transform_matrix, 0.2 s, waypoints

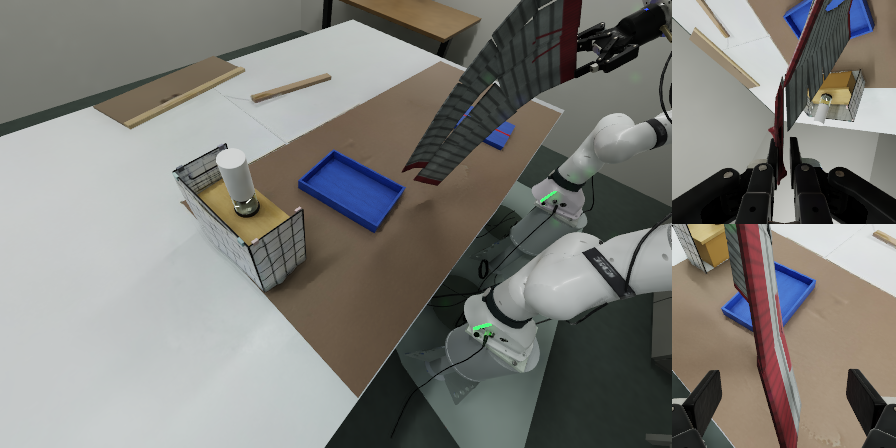R 285 42 468, 55 49 -68, 66 -75 0, 86. L 355 173 654, 64 45 -62, -76 51 -41, 12. Camera 264 981 717, 32 -49 -81, -74 -66 11
right matrix: 0.505 0.664 0.551 0.285 0.452 -0.748 0.486 0.042 0.735 0.004 -0.678 0.468; gripper: 0.086
left matrix: -0.134 -0.759 0.637 0.355 -0.733 0.509 0.451 0.173 -0.667 -0.407 -0.624 0.654; gripper: 0.012

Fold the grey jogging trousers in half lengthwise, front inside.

right matrix: 0.505 0.651 0.567 0.283 0.436 -0.759 0.483 0.040 0.745 0.003 -0.667 0.466; gripper: 0.044
left matrix: -0.134 -0.759 0.637 0.355 -0.733 0.509 0.452 0.174 -0.667 -0.407 -0.625 0.654; gripper: 0.000
